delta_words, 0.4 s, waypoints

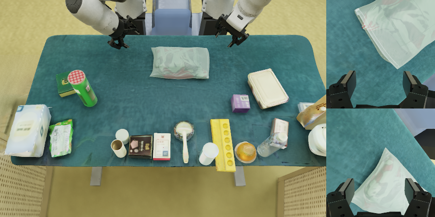R -136 750 709, 40 85 34, 64 -52 56, 62. L 260 748 704, -21 97 14, -77 -25 59, 58. Camera 943, 0 89 45, 100 0 0

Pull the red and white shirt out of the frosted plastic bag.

R right 23 down 72 near 36 tipaway 7 cw 32 tipright 20 open 1 L left 32 down 66 near 36 tipaway 3 ccw 31 tipleft 8 open 1
